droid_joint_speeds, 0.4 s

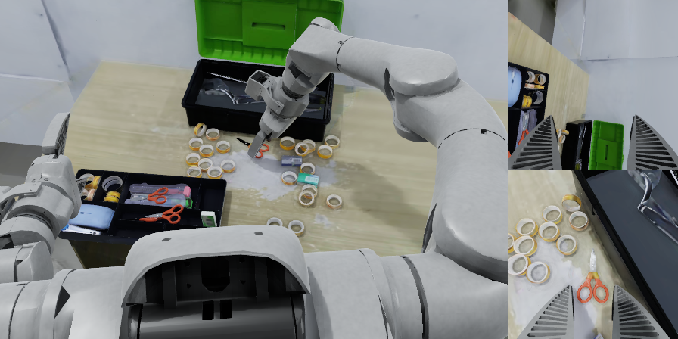R joints -1 -22 -105 -55 69 -49 26, 667 -93 24, 23 26 -94, 77 -64 1, 61. L joints 126 -12 -10 -167 -96 12 56, 440 266 277, 93 3 -36, 36 2 93, 119. Camera -169 -13 903, 65 -5 -76, -8 -100 0

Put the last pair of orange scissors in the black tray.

[-0.02, 0.03, -0.01, 0.05, -0.01, 0.02, 0.01, 0.47, 0.00, 0.00, 0.00, 0.00, 0.00, 0.00, 0.00, 0.01]
